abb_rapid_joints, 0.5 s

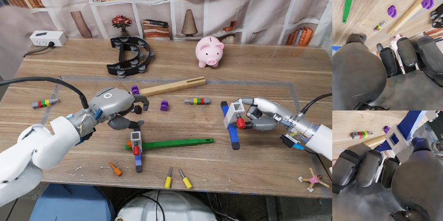R joints -60 -55 -10 -85 18 36 33, 477 -203 167, -12 86 -50, -99 -14 0, 30, tips -38 -145 234, -37 -186 234, -9 -140 134, 11 -142 126, 27 -153 114. L joints 66 62 11 -135 26 10 -15, 459 79 202, 14 -46 -88, 96 -17 24, 31, tips -40 149 228, -40 187 228, -13 148 138, 9 151 137, 24 157 119. Camera 111 -3 786, 53 2 -85, 3 -100 0
T_ROB_R: MoveAbsJ [-60.0,-54.6,-9.5,-85.2,17.7,35.9,32.9], vmax, fine, tool0;
T_ROB_R: g_MoveTo 30.4;
T_ROB_R: Set_thumb [-37.6,-145.1,233.7];
T_ROB_R: Set_index [-37.2,-185.7,234.3];
T_ROB_R: Set_middle [-8.6,-139.9,134.0];
T_ROB_R: Set_ring [11.1,-142.1,126.2];
T_ROB_R: Set_little [27.2,-152.7,113.8];
T_ROB_L: MoveAbsJ [66.2,61.7,11.1,-135.3,25.5,9.8,-15.1], vmax, fine, tool0;
T_ROB_L: g_MoveTo 30.7;
T_ROB_L: Set_thumb [-40.4,148.6,227.6];
T_ROB_L: Set_index [-39.6,187.2,227.9];
T_ROB_L: Set_middle [-13.0,148.4,138.3];
T_ROB_L: Set_ring [9.0,150.8,137.3];
T_ROB_L: Set_little [24.0,157.3,119.4];

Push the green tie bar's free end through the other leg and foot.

T_ROB_R: g_MoveTo 0.0;
T_ROB_R: Set_thumb [-37.6,-144.9,233.8];
T_ROB_R: Set_index [-37.2,-185.8,234.3];
T_ROB_R: Set_little [27.1,-152.8,113.8];
T_ROB_L: MoveAbsJ [55.0,51.0,31.8,-138.7,43.1,28.5,-25.8], vmax, fine, tool0;
T_ROB_L: g_MoveTo 33.0;
T_ROB_L: Set_thumb [-40.0,149.4,227.4];
